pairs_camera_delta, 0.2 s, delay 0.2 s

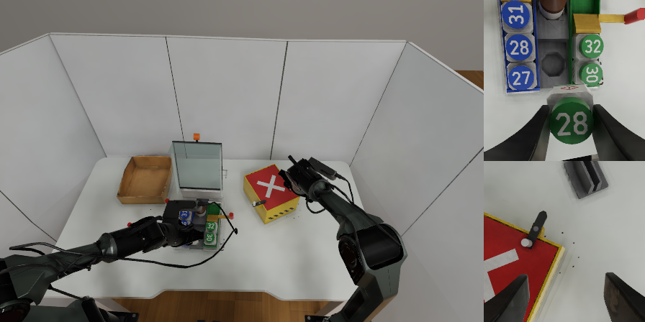R 204 101 878, 22 31 92, 77 52 -36, 59. L -169 227 791, 19 28 94, 98 -2 -19, 33. Camera 923, 2 -65 -76

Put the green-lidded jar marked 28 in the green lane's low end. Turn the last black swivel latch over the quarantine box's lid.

R: position x=+0 y=+0 z=+0 grip=+1 | L: position x=+38 y=+39 z=+17 rotation rx=+1.7 ry=+1.9 rz=+0.8 grip=-33
